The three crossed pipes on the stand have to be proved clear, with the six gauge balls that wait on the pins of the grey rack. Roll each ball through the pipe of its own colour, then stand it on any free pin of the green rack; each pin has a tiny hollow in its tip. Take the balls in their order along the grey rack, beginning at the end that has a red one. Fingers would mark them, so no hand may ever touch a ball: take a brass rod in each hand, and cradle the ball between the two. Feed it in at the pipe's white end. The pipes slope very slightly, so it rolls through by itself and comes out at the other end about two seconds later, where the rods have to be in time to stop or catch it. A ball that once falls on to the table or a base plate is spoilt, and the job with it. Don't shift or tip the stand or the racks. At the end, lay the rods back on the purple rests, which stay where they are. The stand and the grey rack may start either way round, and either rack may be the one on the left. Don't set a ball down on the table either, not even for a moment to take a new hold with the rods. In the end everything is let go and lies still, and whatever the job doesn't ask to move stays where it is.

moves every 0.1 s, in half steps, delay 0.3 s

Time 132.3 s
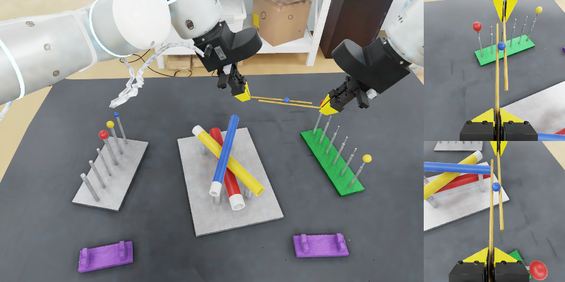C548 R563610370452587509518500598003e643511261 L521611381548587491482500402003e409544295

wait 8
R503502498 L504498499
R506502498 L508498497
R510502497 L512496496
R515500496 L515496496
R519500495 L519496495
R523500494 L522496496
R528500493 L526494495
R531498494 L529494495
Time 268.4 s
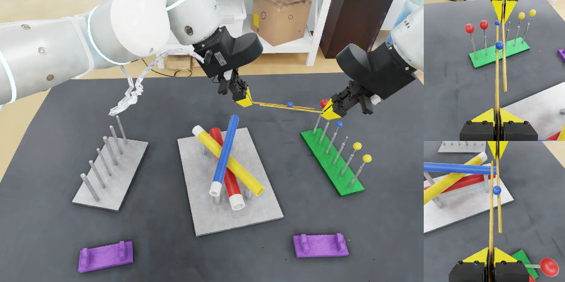C548 R563610367450586509519500598003e645509258 L521611378550586490482499402003e407541294

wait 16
R504500499 L503500498
R506502498 L508498497
R510500497 L512500493
R515500496 L515502490
R521498494 L520504487
R524500491 L525506483
R530500489 L531506481
R531500488 L532506480
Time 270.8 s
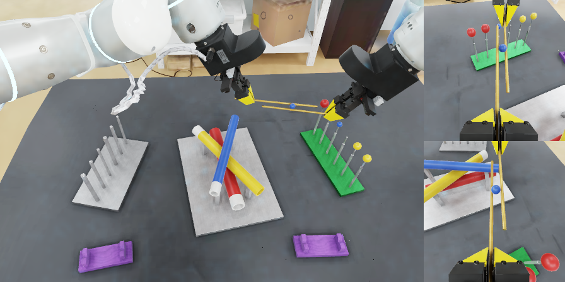C548 R564611366450586509518500598003e645510258 L523609378550586491483500401004e408541294

R533500487 L535506480
R533498487 L535508480
R533500487 L535506480
R534500488 L533504484
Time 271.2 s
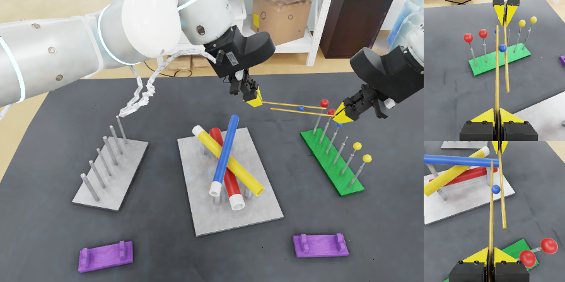C548 R569611364450586509518500598003e648510255 L527609376550586491483500401004e410541294

R533500487 L533504484
R533500487 L533504484
R533500487 L533504484
R533500487 L533504484
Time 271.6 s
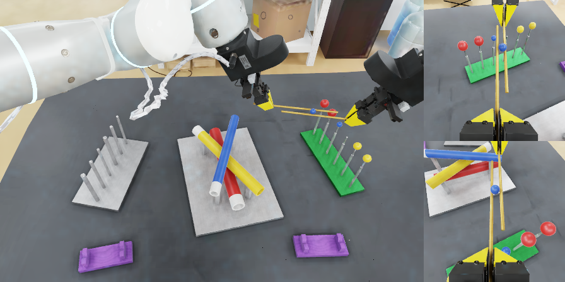C548 R575611362450586509518500598003e652510251 L533610373550586491482500402004e413541295

R534500488 L533504484
R533498487 L533504484
R533500487 L533504484
R533500487 L533504484
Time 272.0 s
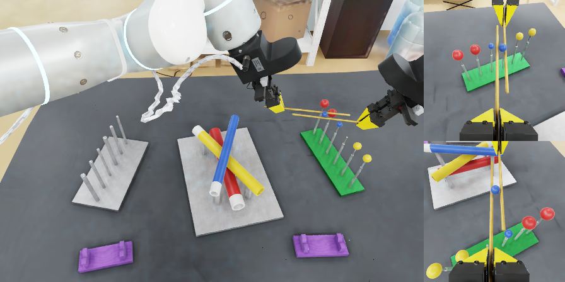C548 R580611360450586509518500598003e655510247 L539610371550586491482500402004e416541295

R533500487 L530504484
R533500487 L530504484
R531502488 L532508485
R531506488 L532510485
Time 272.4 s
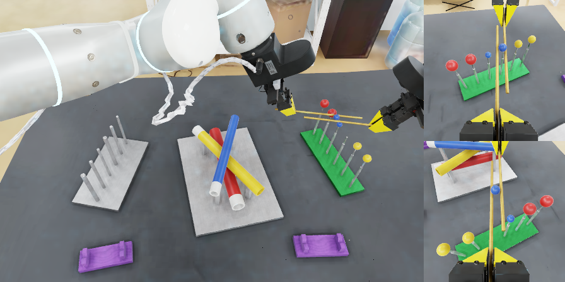C548 R586611357450586509518500598003e657510244 L544610368550586491482500402004e419541295

R525512490 L524520486
R521518491 L516528488
R512522493 L510532490
R508524494 L505534491
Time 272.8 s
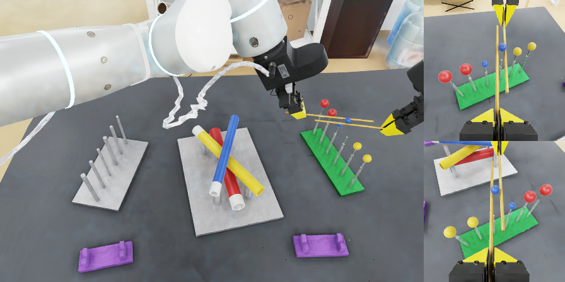C548 R591611355450586509518500598003e660511241 L550610366550586491482500402004e422542295

R506522495 L504534492
R503522495 L502530493
R503518498 L501526492
R503516498 L501524492
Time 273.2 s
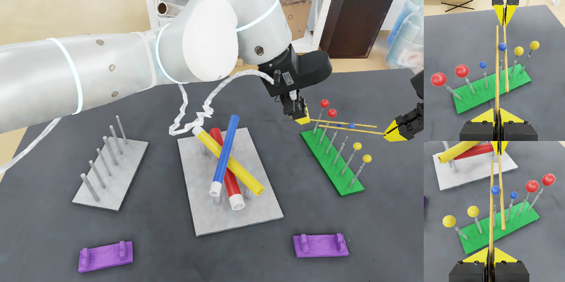C548 R593615354450586509519500598003e660511240 L552614366550586491482501402004e424543296

R502514499 L502522493
R500512497 L501522494
R500512497 L501522494
R500512497 L499520496
